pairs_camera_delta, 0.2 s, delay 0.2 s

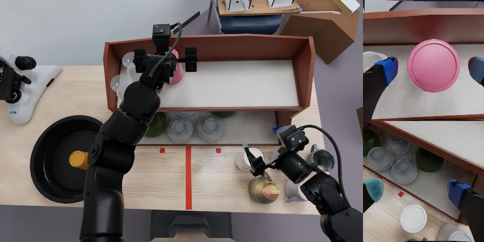R 219 48 602, -36 -50 79, 87 -48 9, 87. L -39 -181 636, 6 -32 94, 100 0 -6, 91. Camera 850, -6 -28 -96

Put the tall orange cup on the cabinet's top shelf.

R: position x=+0 y=+0 z=+0 grip=+1 | L: position x=+1 y=+1 z=-10 rotation rx=+0.0 ry=-0.2 rz=+0.0 grip=+1
